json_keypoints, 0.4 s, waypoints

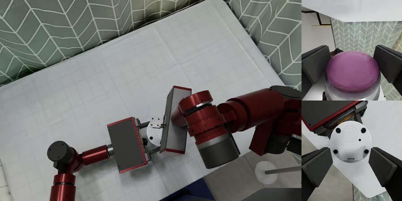R 320 -23 174, 9 8 -99, 81 -59 2, 60. L 331 -9 96, -18 -98 7, 98 -18 0, 70. Camera 210 87 858, 29 -15 -95, -46 -89 0
{"right": {"points": [309.7, -32.8, 293.3, 288.1, 0.5, 173.2, 352.9, -46.9, 175.2]}, "left": {"points": [352.1, 109.2, 87.9, 375.0, -16.6, 95.9, 286.5, -0.6, 96.1]}}

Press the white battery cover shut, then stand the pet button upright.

{"right": {"points": [310.2, -31.3, 285.7, 303.4, -9.8, 165.9, 338.3, -35.4, 167.1]}, "left": {"points": [352.2, 109.2, 87.7, 355.3, -13.0, 95.8, 306.4, -4.1, 95.8]}}
